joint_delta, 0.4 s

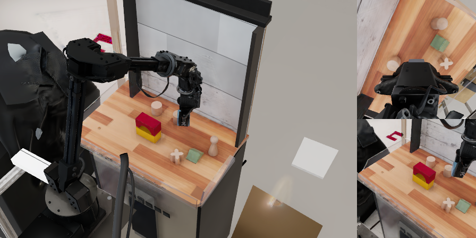R joints -10 19 15 3 57 49, 327 -67 80, -1 2 -100, -88 -47 0, 28. Camera -285 -423 843, 58 35 -74, 52 -85 0

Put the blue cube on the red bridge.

R543445530492518375489
